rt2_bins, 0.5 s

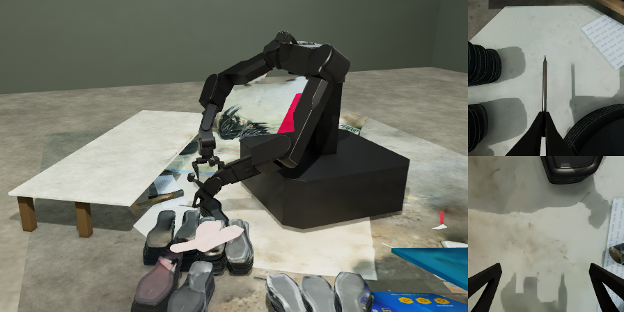R 369 -183 102, 1 14 -99, 100 -10 0, 98. L 501 37 78, 52 -35 -78, -58 -82 -2, 4. Camera 928 1612 891, -34 -88 -34, -93 36 0

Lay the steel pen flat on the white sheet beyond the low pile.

0 128 128 128 128 128 128 1 157 137 108 126 127 192 255
